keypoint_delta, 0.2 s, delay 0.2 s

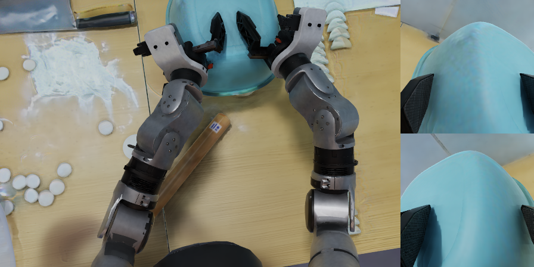R 100 807 389, -39 30 87, 82 53 19, 82. L -9 806 378, 12 31 94, 84 -53 7, 82. Camera 967, 0 97 23, 100 0 0

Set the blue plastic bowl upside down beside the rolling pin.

R493496485494489493488495501 L506493487513498492522497505
